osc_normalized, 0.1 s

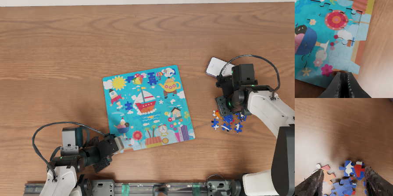R 290 -242 38, 18 0 -98, 27 -96 5, 50. L 138 157 20, 28 -60 -75, -90 -43 1, 0. Camera 27 30 890, 33 1 -95, 0 -100 -2

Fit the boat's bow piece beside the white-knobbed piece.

[0.000, -0.002, -0.012, -0.004, -0.004, -0.005, -0.08, 0.003, 0.002, 0.000, 0.000, 0.000, 0.000, 1.00]
